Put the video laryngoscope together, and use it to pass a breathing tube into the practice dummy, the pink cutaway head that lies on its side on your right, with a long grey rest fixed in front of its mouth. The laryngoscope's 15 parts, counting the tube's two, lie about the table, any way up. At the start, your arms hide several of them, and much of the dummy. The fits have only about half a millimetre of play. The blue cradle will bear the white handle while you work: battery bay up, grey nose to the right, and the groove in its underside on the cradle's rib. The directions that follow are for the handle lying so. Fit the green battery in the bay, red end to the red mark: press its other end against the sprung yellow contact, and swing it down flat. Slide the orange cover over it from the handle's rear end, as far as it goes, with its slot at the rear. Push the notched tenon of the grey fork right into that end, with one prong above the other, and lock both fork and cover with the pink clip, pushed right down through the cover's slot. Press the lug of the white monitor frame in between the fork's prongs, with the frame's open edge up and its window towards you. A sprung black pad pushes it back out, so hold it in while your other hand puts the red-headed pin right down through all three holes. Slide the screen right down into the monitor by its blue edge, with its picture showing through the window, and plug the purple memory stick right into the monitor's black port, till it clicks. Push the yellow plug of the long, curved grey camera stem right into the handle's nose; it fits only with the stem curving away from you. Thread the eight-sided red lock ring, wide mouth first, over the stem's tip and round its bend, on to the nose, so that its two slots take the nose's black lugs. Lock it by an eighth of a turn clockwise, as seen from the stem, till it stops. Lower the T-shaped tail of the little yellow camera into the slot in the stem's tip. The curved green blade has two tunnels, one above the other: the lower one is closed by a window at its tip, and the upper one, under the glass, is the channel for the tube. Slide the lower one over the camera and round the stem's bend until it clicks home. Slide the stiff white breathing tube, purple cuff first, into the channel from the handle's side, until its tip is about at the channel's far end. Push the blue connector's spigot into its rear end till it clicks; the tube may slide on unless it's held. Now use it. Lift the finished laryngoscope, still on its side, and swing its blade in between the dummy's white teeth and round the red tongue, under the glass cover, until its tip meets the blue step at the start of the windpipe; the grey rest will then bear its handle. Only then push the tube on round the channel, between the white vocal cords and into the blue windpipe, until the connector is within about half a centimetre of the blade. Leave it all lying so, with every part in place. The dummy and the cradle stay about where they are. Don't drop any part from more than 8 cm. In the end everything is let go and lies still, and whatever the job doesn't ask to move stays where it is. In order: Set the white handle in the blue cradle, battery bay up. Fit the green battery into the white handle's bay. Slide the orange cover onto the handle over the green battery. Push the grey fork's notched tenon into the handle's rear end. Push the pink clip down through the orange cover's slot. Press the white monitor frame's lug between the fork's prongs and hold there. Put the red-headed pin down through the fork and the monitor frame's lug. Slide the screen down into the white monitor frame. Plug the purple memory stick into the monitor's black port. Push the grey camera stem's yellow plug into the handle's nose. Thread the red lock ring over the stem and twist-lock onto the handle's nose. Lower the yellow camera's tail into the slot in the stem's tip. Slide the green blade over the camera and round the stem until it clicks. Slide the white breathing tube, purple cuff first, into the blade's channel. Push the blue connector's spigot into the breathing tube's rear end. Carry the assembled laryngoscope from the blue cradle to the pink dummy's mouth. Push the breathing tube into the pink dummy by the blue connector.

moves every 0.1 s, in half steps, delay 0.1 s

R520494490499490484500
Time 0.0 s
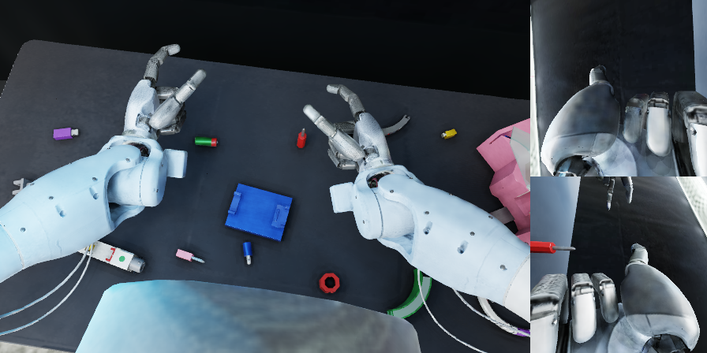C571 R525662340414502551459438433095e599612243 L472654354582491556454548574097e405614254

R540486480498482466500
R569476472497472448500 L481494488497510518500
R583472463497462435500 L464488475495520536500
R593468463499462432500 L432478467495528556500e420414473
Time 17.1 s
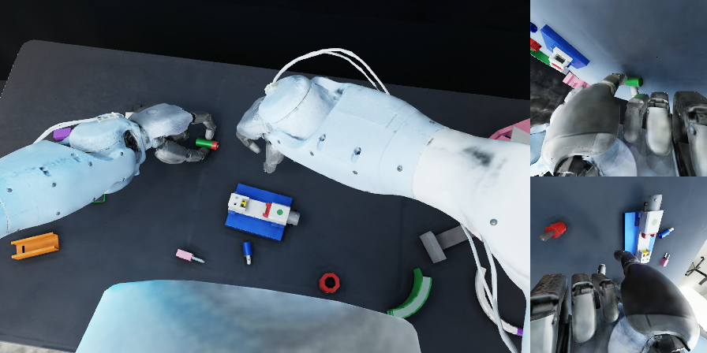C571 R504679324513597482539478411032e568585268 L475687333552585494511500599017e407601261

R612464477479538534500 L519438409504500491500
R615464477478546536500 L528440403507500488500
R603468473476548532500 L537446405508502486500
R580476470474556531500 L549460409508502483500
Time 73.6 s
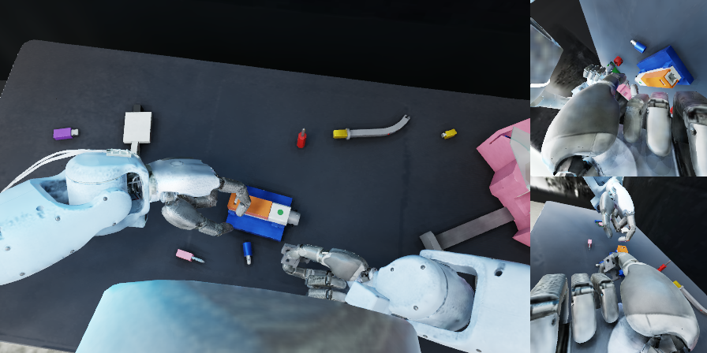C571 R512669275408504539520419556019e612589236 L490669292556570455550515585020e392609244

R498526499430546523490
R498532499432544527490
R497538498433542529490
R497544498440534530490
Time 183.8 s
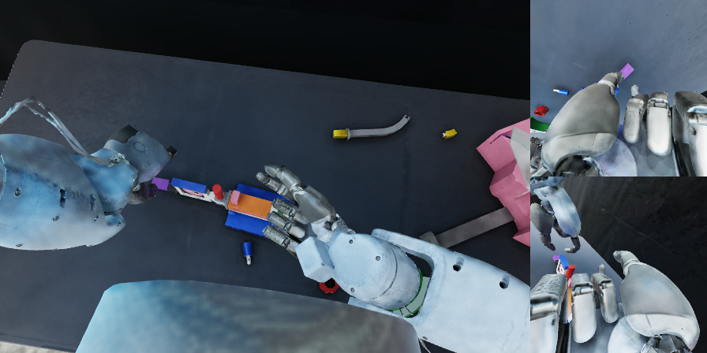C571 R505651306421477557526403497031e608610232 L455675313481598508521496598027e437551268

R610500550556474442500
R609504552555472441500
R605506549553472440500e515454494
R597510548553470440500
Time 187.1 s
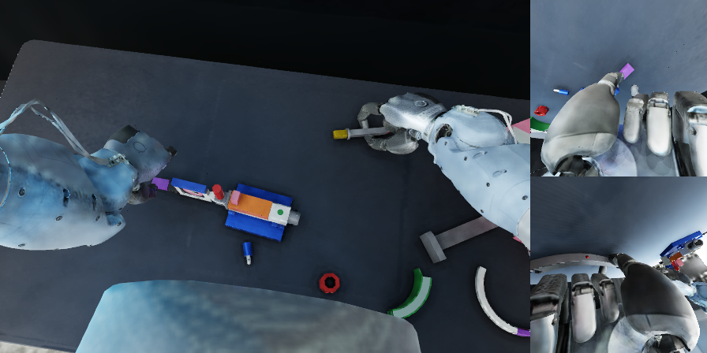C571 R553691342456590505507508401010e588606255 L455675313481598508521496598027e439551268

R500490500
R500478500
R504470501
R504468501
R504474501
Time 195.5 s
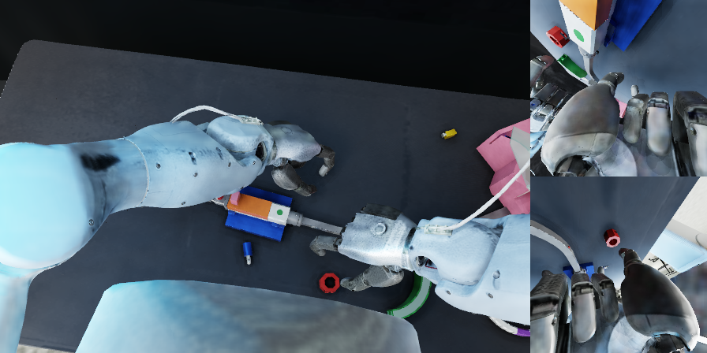C571 R532676274478596484561501421049e594561251 L528684314537588471548509587027e448590274

R503518480500474497500
R502510491500488500500e500510503
R500502497
hold
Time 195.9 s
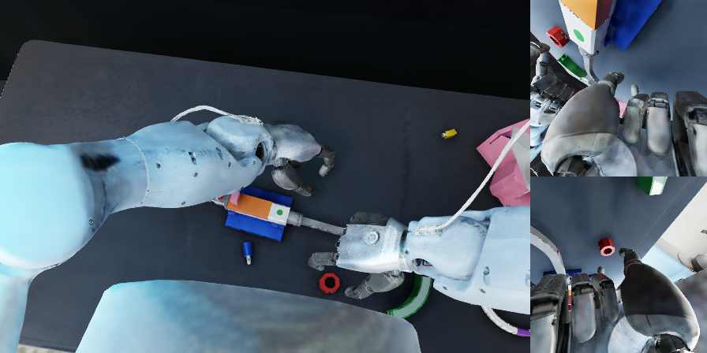C571 R533679270482597481572500431049e591562254 L528684314537588471548509587027e448590274

hold
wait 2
R500512500
R498524499
R495536496500498500500
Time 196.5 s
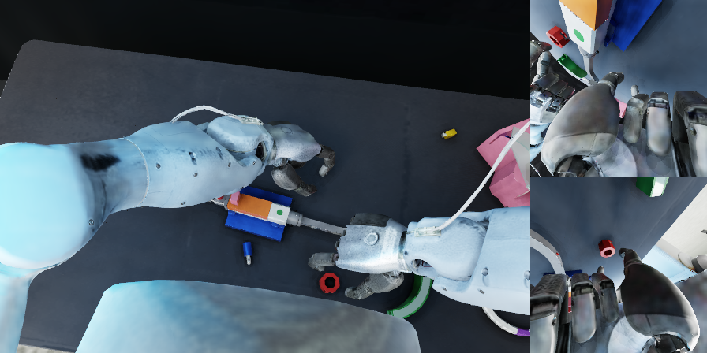C571 R533681270482597481572500431049e591564254 L528684314537588471548509587027e448590274

R494544495
R496536495
R496526495
R497514498500498500483
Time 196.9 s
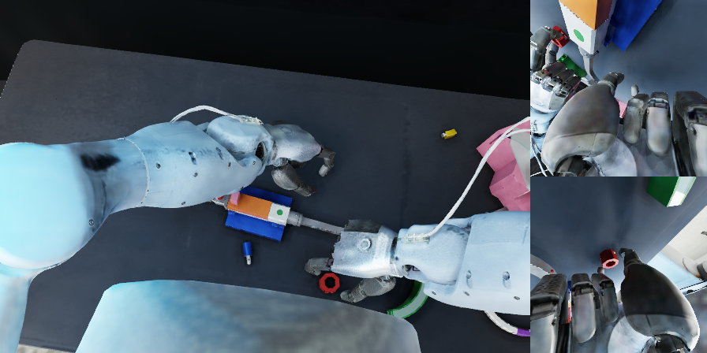C571 R532689269483597481573499431049e590570257 L528684314537588471548509587027e448590274

R498504499500498500483
R500500500500498500492
hold
hold
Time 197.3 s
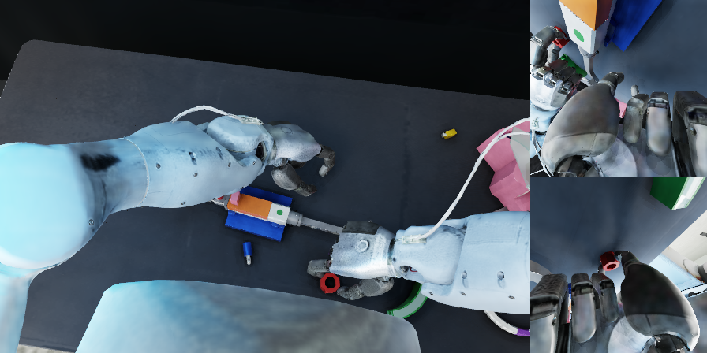C571 R532690269483597481573499432033e589571258 L528684314537588471548509587027e448590274

hold
hold
R500500500500500500467
R500500500500500500467
R500500500500500500472
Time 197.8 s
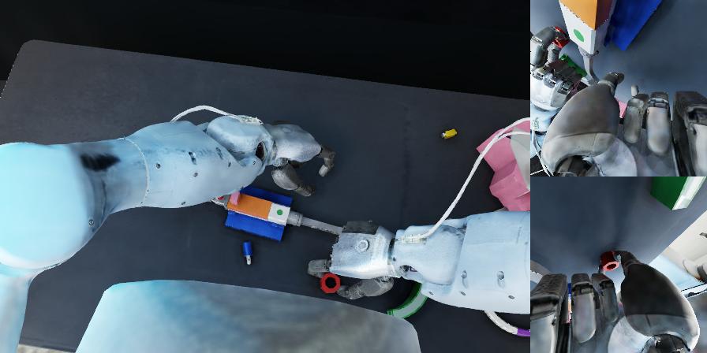C571 R532690269483597481574499432030e589571258 L528684314537588471548509587027e448590274

R499500502500500500472
R499500502500500500472
R500488500
R498478499
R500472500
R502468501
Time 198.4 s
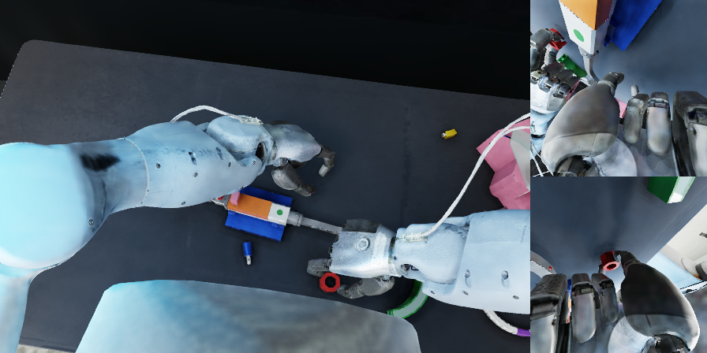C571 R532687269483597481574499433030e589569257 L528684314537588471548509587027e448590274

R502474501
R502482501e512488487
R501490498e512496491
hold
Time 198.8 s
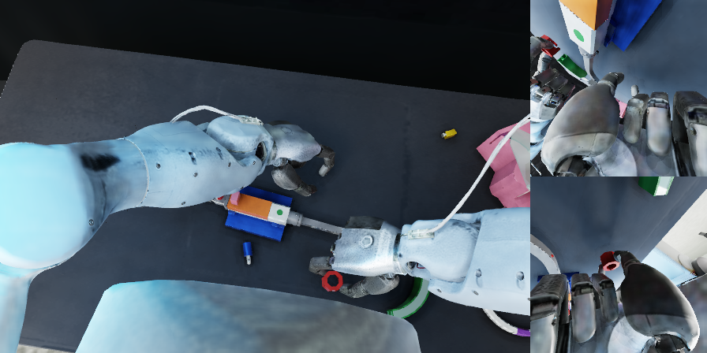C571 R532682269483597481574499432030e591565255 L528684314537588471548509587027e448590274

hold
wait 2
R494484481500512500490
R489466462500522500490
R485458454502534501490
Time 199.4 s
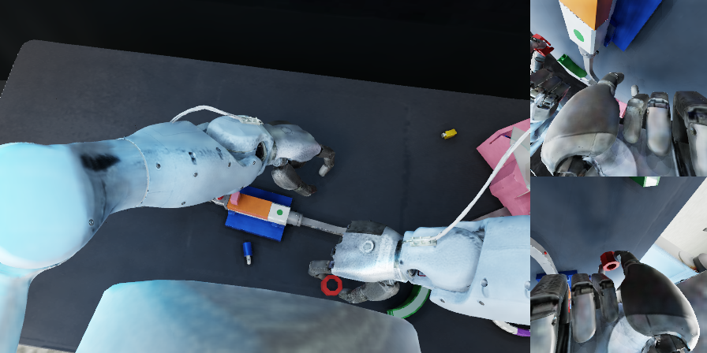C571 R531679266482597482570499428030e593563253 L528684314537588471548509587028e448590274

R480456450502546501490
R480478470499554502490
R482498491499556502490
R483518512500554500490
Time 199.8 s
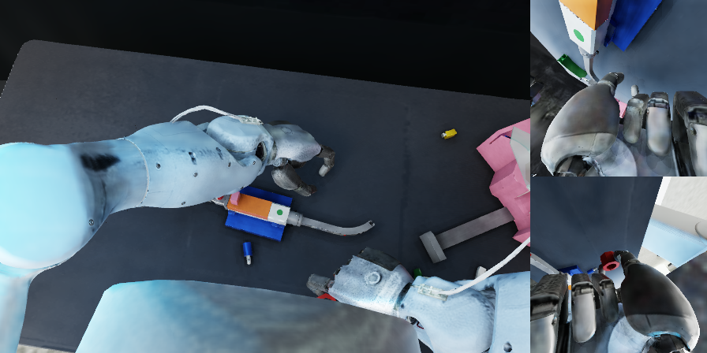C571 R528673259477597488545500411030e598560247 L528684314537588471548509587028e448590274

R484534531500552500490e518578509
R489548544499542502490e556614465
R496554552499534502490
R506546542498528499490e568666371
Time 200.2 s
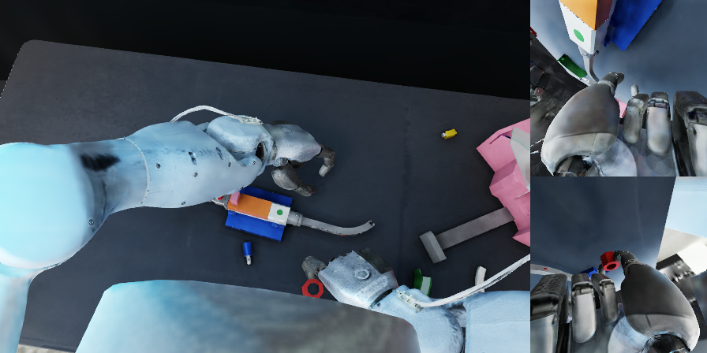C571 R524680266473596498509500400030e607581242 L528684314537588471548509587028e448590274

R510540533500522497490e533644380
R517530520499516494490e513586422
R520520510499510494490e506538459
R508510496e502502494
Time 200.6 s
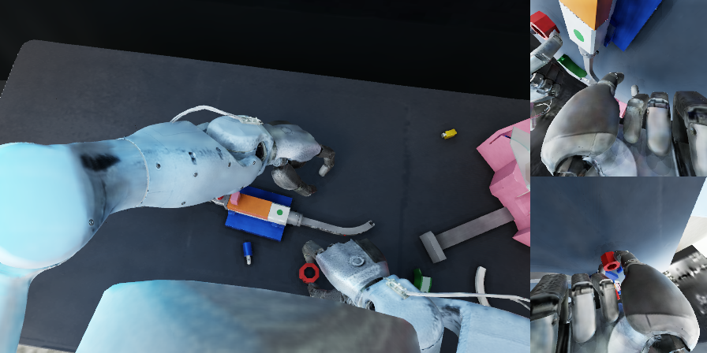C571 R524686272474596501498500400030e614605224 L528684314537588471548509587028e448590274

hold
Re500492507
Re500488513
Re499486514
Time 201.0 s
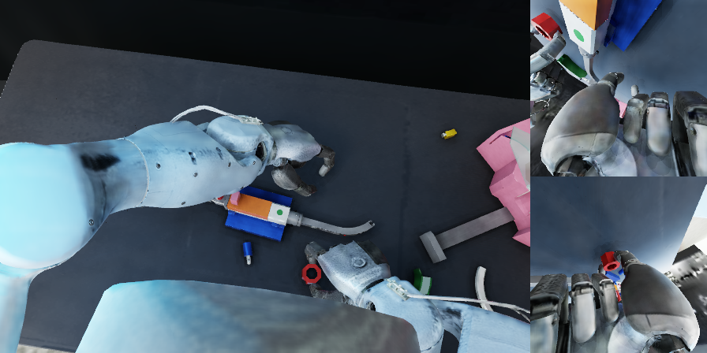C571 R525687272474597501497500400030e615607221 L528684314537588471548509587028e448590274

Re499486514
R500506500
R502514501
R500516500
R500516500
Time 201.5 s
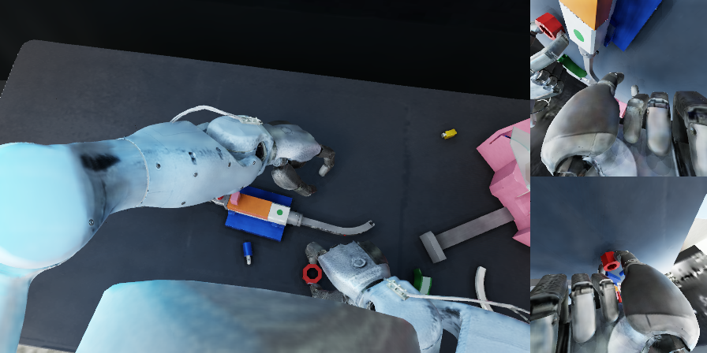C571 R525688272475597501497500400030e614607221 L528684314537588471548509587028e448590274

R499510502
hold
hold
hold
